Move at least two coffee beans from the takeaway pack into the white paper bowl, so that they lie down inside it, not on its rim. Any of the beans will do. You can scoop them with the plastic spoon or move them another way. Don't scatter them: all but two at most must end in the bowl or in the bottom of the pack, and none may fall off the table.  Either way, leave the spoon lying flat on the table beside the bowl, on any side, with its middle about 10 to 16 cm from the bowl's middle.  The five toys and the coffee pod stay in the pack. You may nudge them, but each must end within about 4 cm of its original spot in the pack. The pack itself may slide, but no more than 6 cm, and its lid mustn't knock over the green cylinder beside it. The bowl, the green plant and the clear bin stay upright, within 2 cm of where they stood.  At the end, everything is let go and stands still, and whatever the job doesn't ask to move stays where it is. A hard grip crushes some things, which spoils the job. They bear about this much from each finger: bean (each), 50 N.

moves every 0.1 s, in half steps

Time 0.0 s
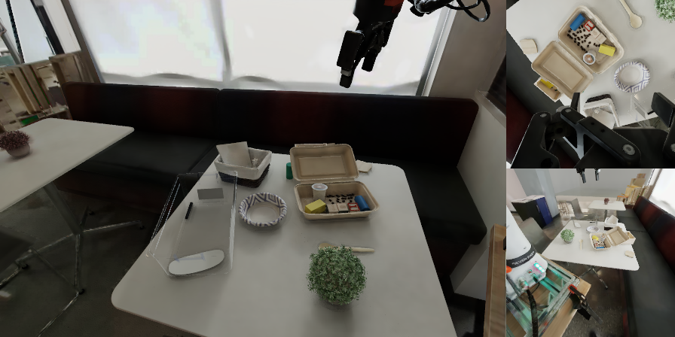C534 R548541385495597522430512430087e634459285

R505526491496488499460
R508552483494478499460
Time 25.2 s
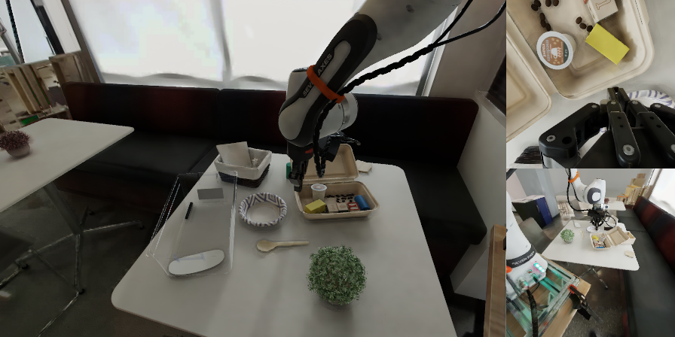C534 R522625402499600500458500409008e578483331

R426504490499504496492
R424510490499504496492
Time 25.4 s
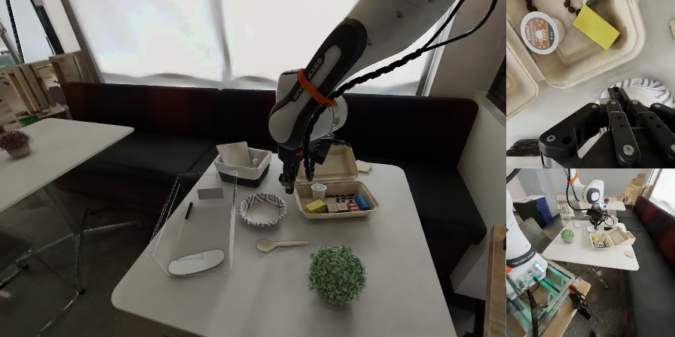C534 R516625400498600500458500409008e575485331

R422514490499504496492
R414518489499506496492
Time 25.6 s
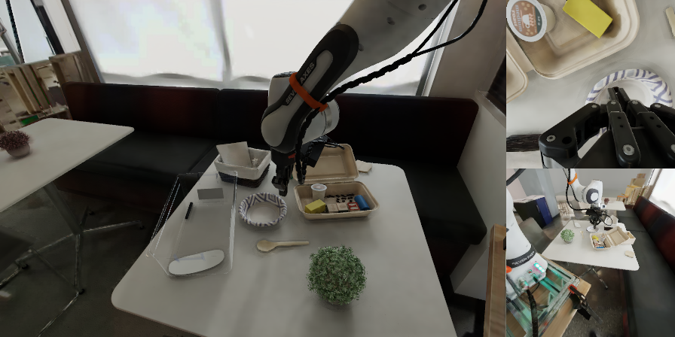C534 R512626400498600500458500409008e573487331

R432514493499506494492
R437528494499504494492
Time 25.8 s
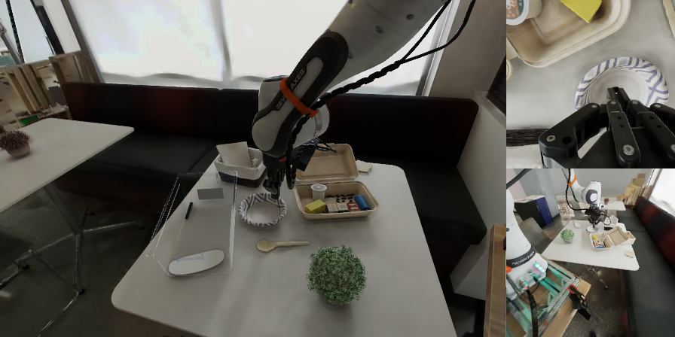C534 R505628398498600500458499409008e570490331

R443536498499504496492
R447540499499504496492
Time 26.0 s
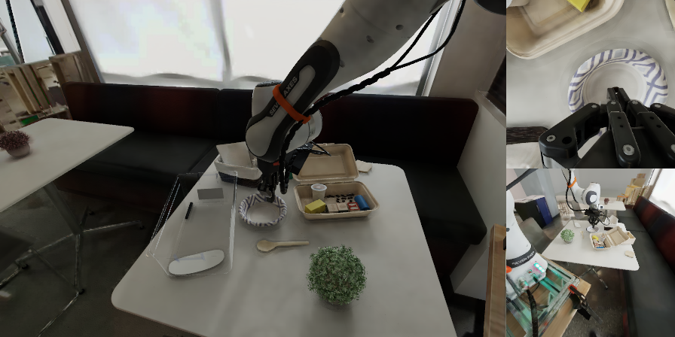C534 R502631397498600500458499409008e568493332

R462530501499506496492
R470528502499506496492
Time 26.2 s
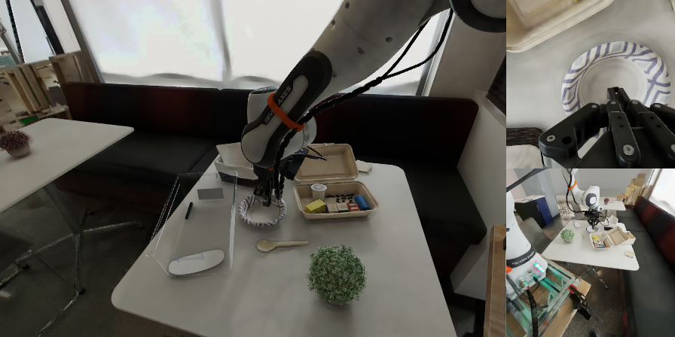C534 R499634397499600500458499409008e566496332

R478526503499506496492
R482524502499506496492
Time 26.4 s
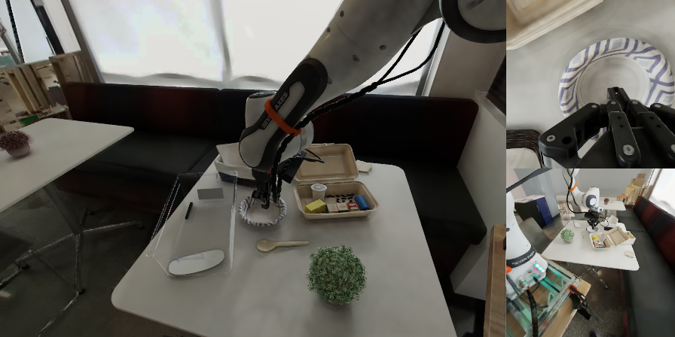C534 R498637397499600500458499409008e565498333

R484520500500506498492
R486516500
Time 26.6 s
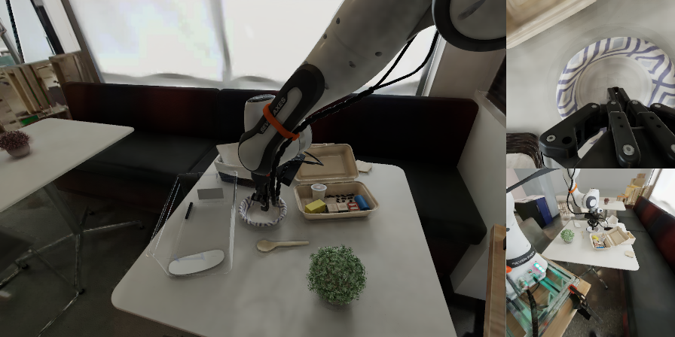C534 R498639397499600499458499409008e564500333

R486514502
R488512504
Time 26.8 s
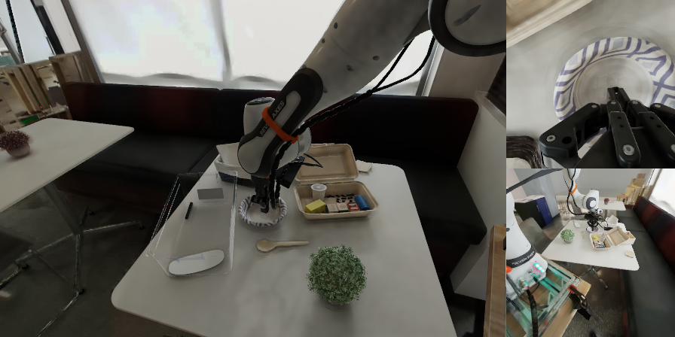C534 R498640397500600499458499409008e564501334

R488512504
R488510504502506500518
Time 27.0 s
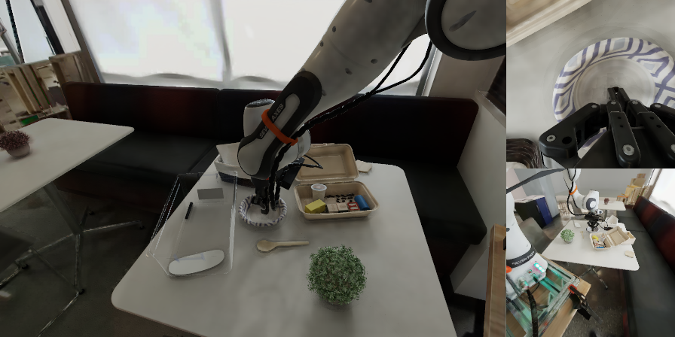C534 R498642397500600499458499409008e563502334

R486506504502506500518
R487502506502506500517
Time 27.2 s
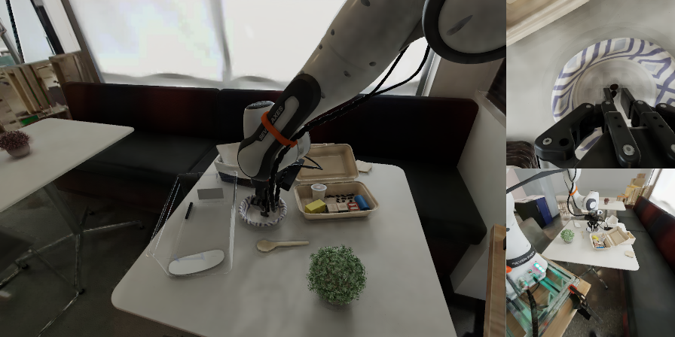C534 R498643397501600499458499409022e563503334

R487498506502506502508
R488494504
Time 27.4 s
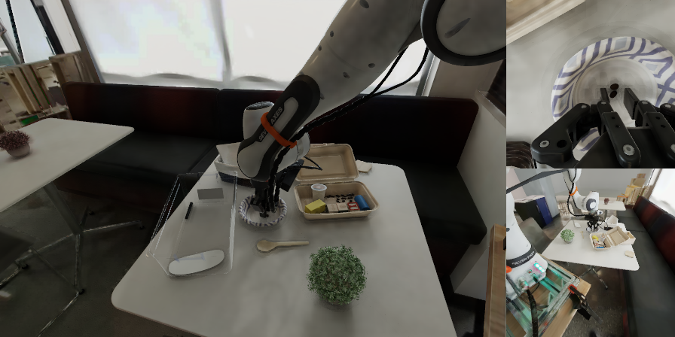C534 R498643397500600499458499409026e563503334

R488494504
R488494504
R488494504
R488494504
R488494504
R488494504
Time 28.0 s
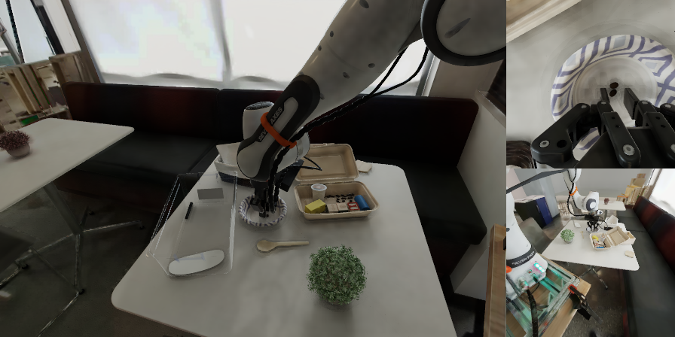C534 R497643397500600499457499410026e563503334

R492494503
R497496504
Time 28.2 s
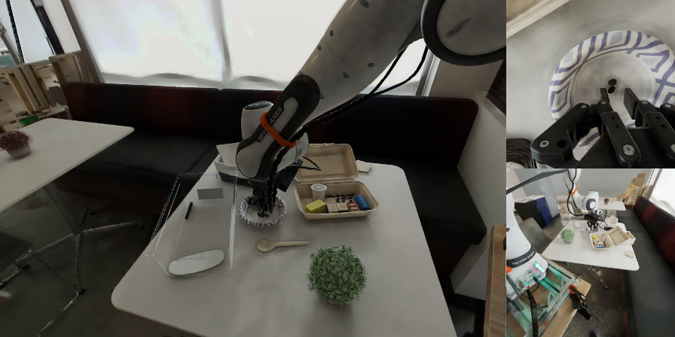C534 R496642397500600500456500410026e563503334

R501498504
R503498504
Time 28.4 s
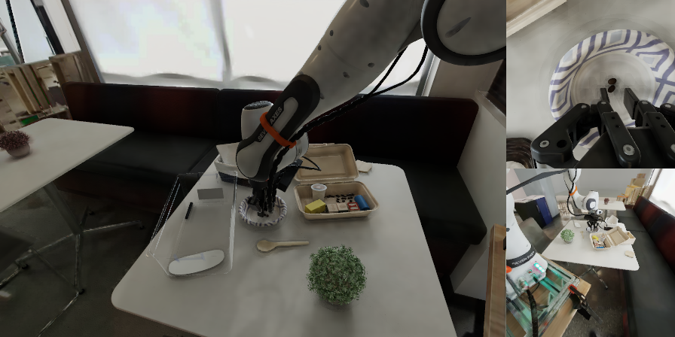C534 R496642397500600500456500410026e563503334

hold
hold
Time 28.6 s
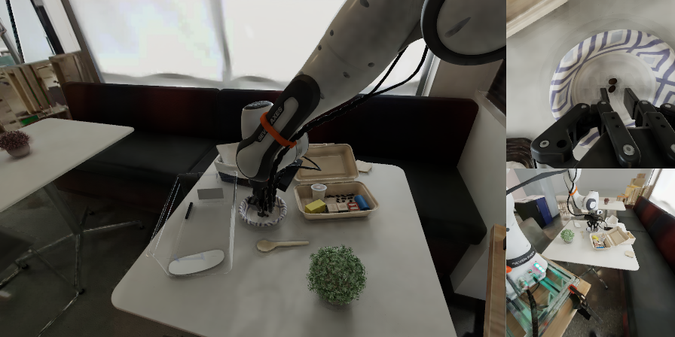C534 R496642397500600500456500410026e563503334

hold
hold
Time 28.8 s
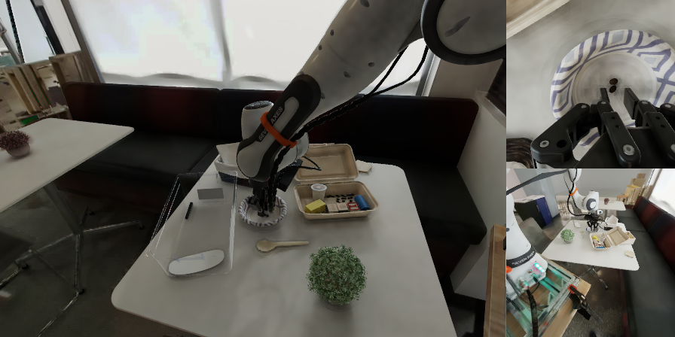C534 R496642397500600500456500410026e563503335

hold
hold
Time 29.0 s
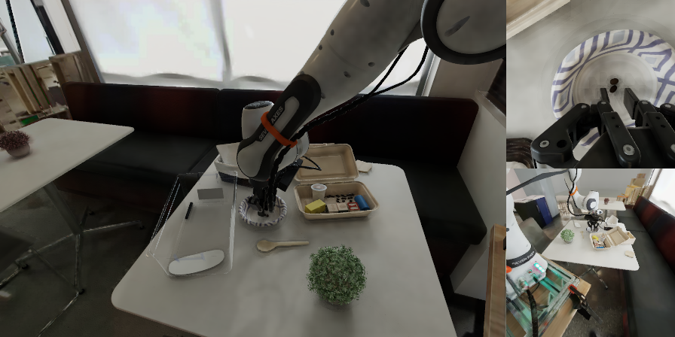C534 R496642397500600500456500410026e563503335

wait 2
R500472500
R500446500
R504402497
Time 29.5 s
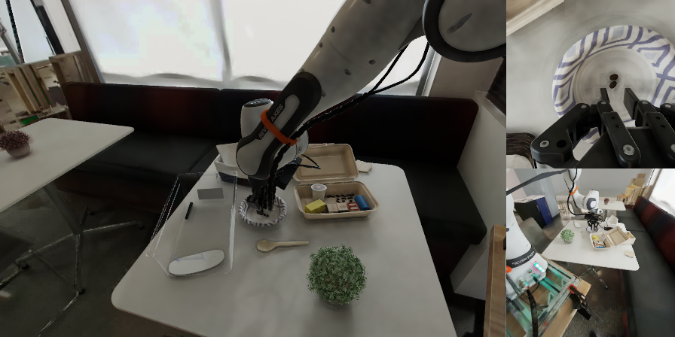C534 R495640398499600501456500410026e564502334

R511366490
R533350475496500497540
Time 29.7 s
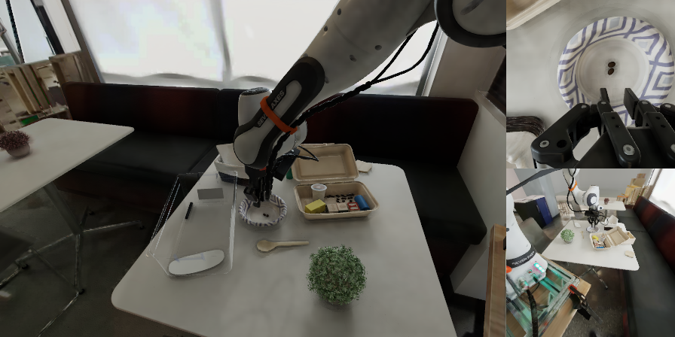C534 R493631399498600502456500410028e566498333

R553348461495500495540
R570370448495500495540
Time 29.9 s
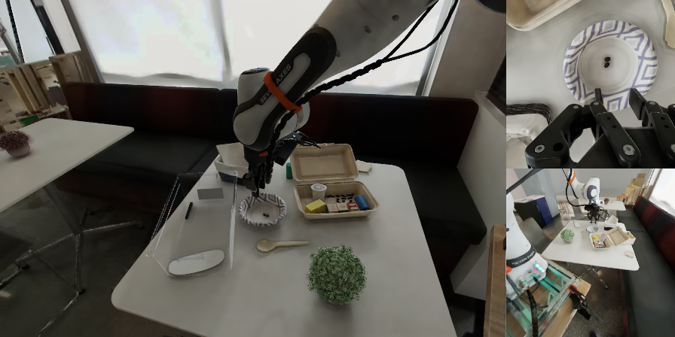C534 R494620399497600501456500410044e570491331

R579392439495500495540
R577420439497500494538
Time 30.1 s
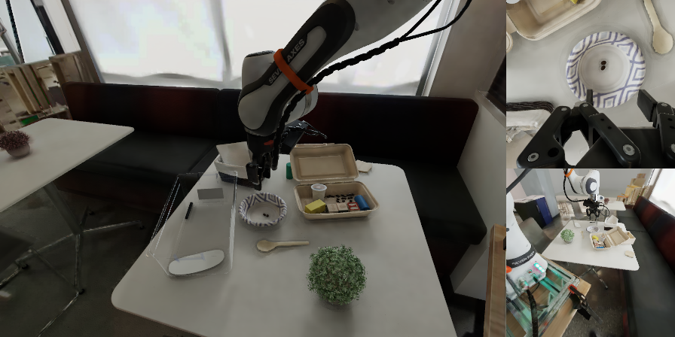C534 R498612396497600501456500410063e574484328

R573440442497500494528
R556462452497500494519
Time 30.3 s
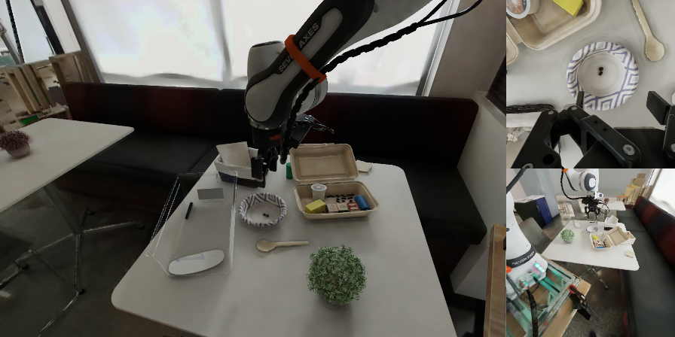C534 R501608394498600501456500410082e578480326

R541478462497500494509
R531488472497500494500
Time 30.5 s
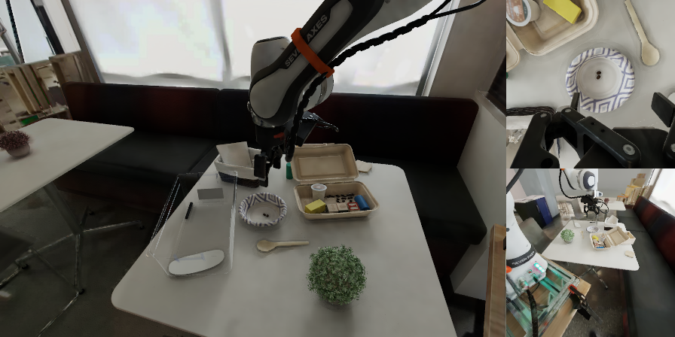C534 R503607392498600501456500410087e579478325

R523494479
R520496483
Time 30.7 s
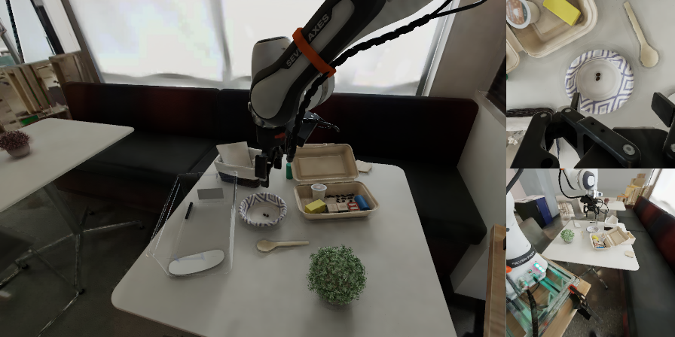C534 R503607391498600501457500410087e579478324

R520494485
R518494485
R518494485
R518494485
R516494484
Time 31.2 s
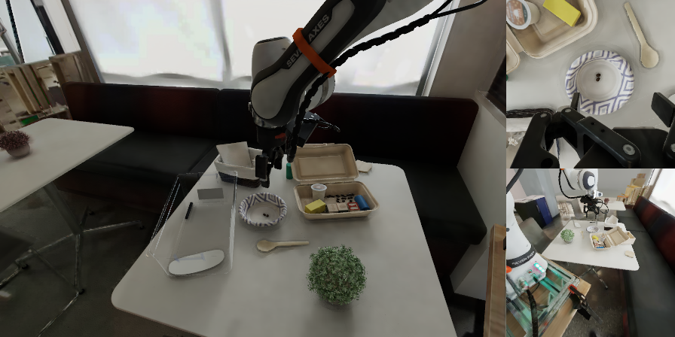C534 R504607391498600501456500410087e579478324

R516494486
R514492486
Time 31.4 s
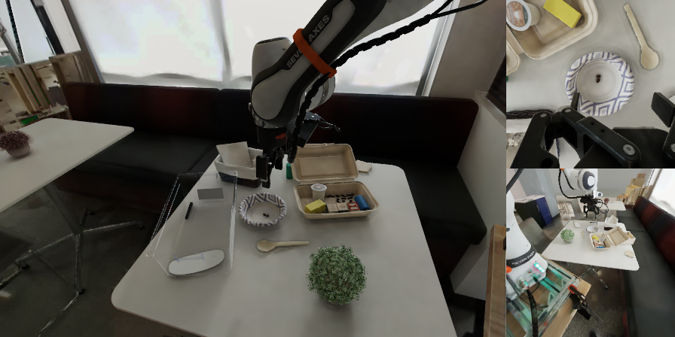C534 R504607391499600501457500410087e579478324

R512492486
R513492488
R513492488
R513492488
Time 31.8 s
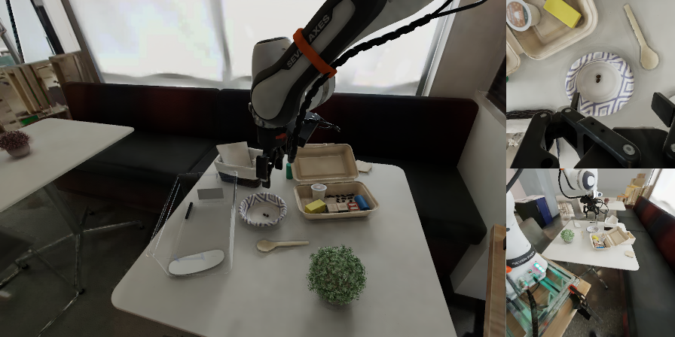C534 R504607391499600501457500410087e579478324

R513492488
R511494488
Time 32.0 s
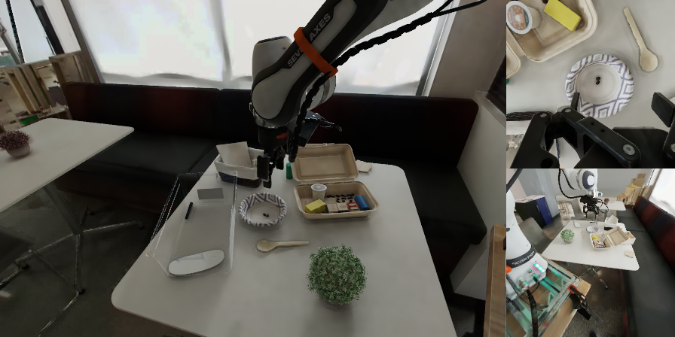C534 R505607391500600500457500410087e580478324

R507494491
R503498494
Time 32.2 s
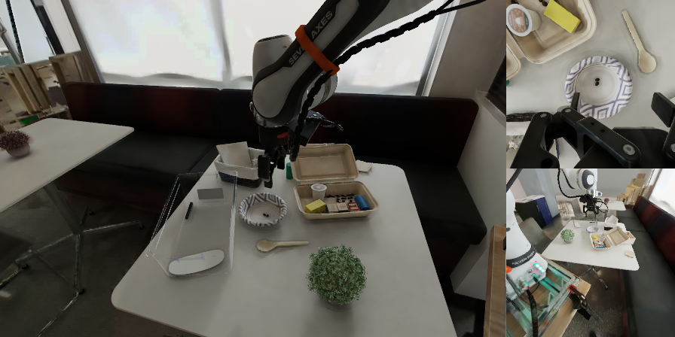C534 R506606390500600500457500410087e580477323

hold
hold
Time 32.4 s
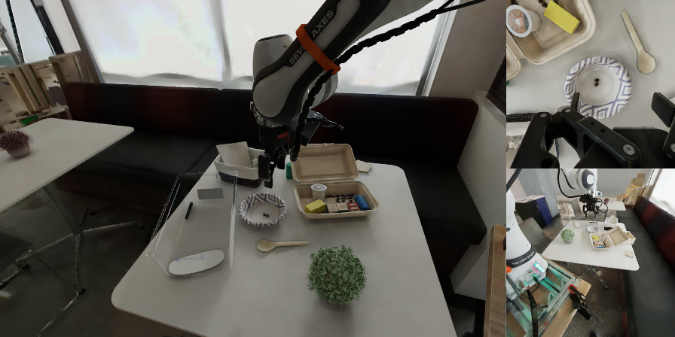C534 R506606390500600500457500410087e580477323

hold
hold
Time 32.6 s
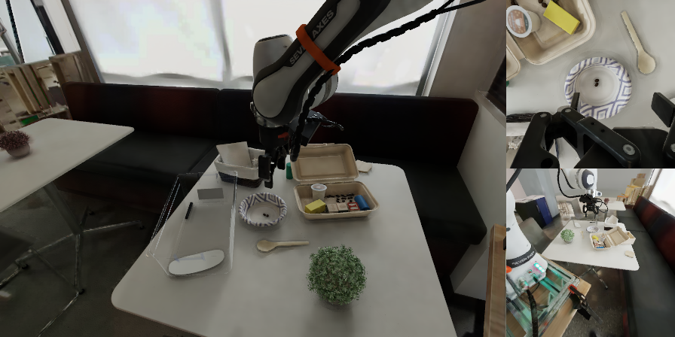C534 R506606390500600500457500410087e580477323

hold
hold
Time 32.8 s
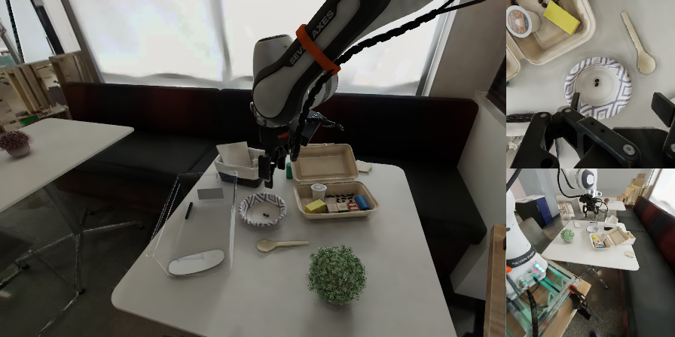C534 R506606390500600500457500410087e580477323

hold
hold
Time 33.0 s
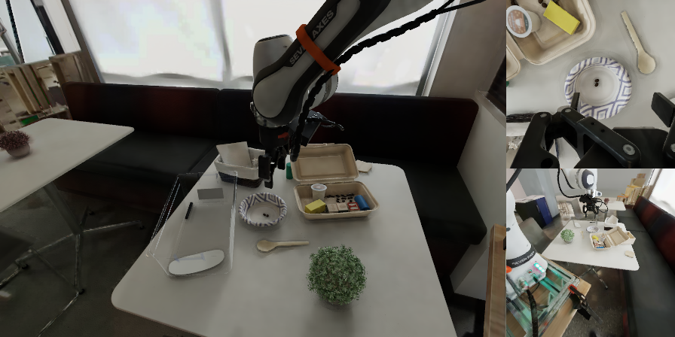C534 R506606390500600500457500410087e580477323

hold
hold
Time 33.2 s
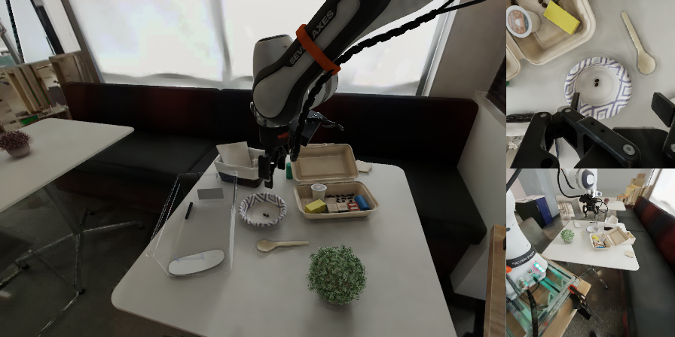C534 R506606390500600500457500410087e580477323

hold
hold
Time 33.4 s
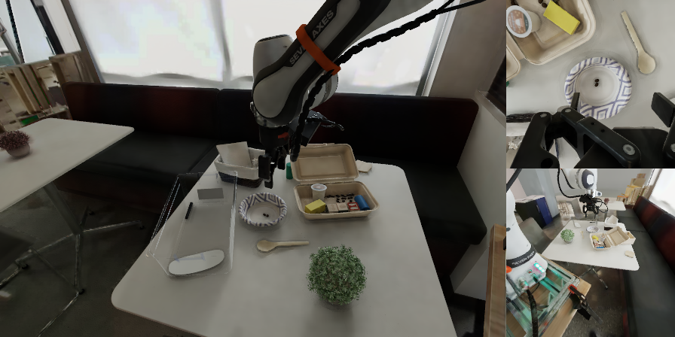C534 R506606390500600500457500410087e580477323

done
